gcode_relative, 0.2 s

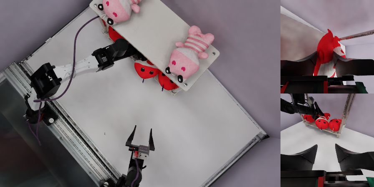R 336 -120 202, 80 60 -4, 60 -80 0, 67. L 603 132 147, 89 -29 -35, 8 -67 74, 55. Camera 394 -41 1191, 4 5 -100, 75 -66 0

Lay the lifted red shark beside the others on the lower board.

T1 G91 G1 X0.0 Y0.0 Z0.0 A-0.1 B-0.2 C-0.1 S66.7
T2 G91 G1 X0.0 Y0.0 Z0.0 A0.0 B0.0 C0.0 S15.4
